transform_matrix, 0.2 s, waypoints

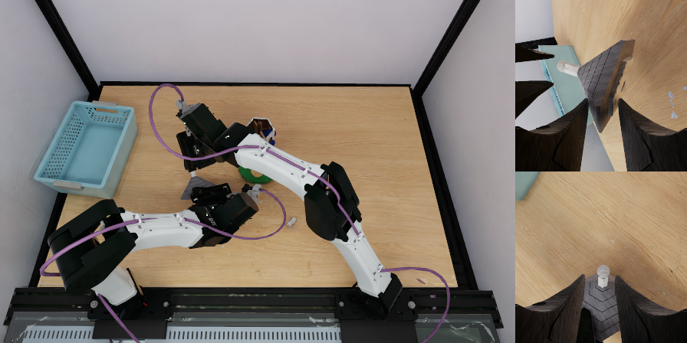R 349 171 139, 39 56 -73, 56 -77 -29, 31. L 276 148 96, 85 19 -50, -44 -26 -86, 31. Camera -152 0 963, 50 -1 -87, 0 -100 1
right matrix: 0.729 0.562 0.390 0.349 0.296 -0.773 0.561 0.171 0.617 -0.293 -0.730 0.139; gripper: 0.031
left matrix: 0.298 -0.443 0.846 0.276 -0.945 -0.264 0.194 0.148 0.137 -0.857 -0.497 0.096; gripper: 0.031

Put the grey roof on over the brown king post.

right matrix: 0.744 0.555 0.371 0.343 0.310 -0.779 0.545 0.175 0.592 -0.290 -0.752 0.113; gripper: 0.030
left matrix: 0.298 -0.443 0.846 0.276 -0.945 -0.264 0.195 0.148 0.137 -0.857 -0.497 0.096; gripper: 0.000
